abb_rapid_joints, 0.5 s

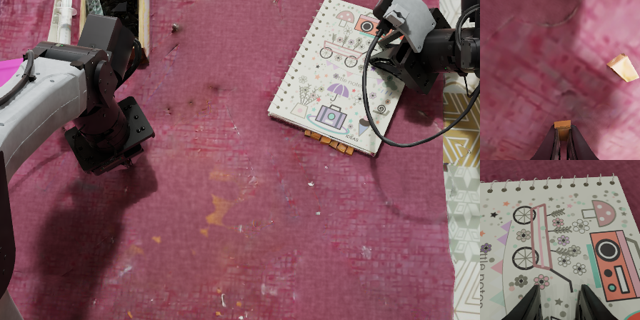R joints 5 124 79 -12 -38 -46, 487 -145 25, 38 64 -67, 87 -49 3, 29. L joints -11 109 71 -52 1 -42, 327 220 14, -1 -2 -100, 53 -85 1, 8. Camera 1 -2 840, 36 7 -93, 2 -100 -6
T_ROB_R: MoveAbsJ [4.5,124.2,79.3,-12.4,-37.5,-45.9], vmax, fine, tool0;
T_ROB_R: g_MoveTo 28.7;
T_ROB_L: MoveAbsJ [-10.5,109.3,70.7,-52.1,1.5,-42.5], vmax, fine, tool0;
T_ROB_L: g_MoveTo 8.4;

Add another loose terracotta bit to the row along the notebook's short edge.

T_ROB_R: MoveAbsJ [5.2,125.3,76.9,-12.9,-36.2,-46.5], vmax, fine, tool0;
T_ROB_R: g_MoveTo 29.0;
T_ROB_L: MoveAbsJ [-13.6,108.0,74.7,-57.2,0.3,-35.4], vmax, fine, tool0;
T_ROB_L: g_MoveTo 0.0;
